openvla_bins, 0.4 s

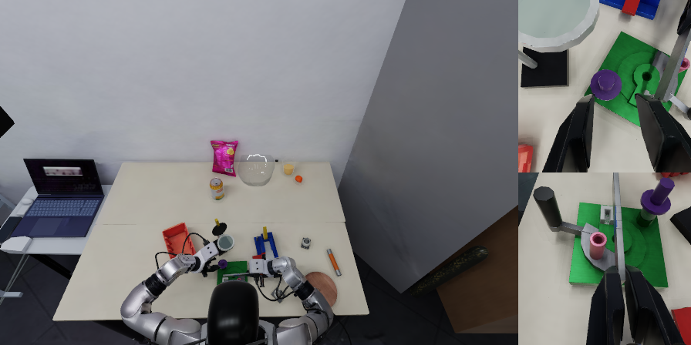R -42 395 997, -80 39 46, -9 -83 55, 5. L -166 350 988, 56 26 79, 53 62 -58, 33. Camera 1089, 2 -65 -76

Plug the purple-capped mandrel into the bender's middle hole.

130 135 133 109 138 128 0 128 128 128 127 130 127 104
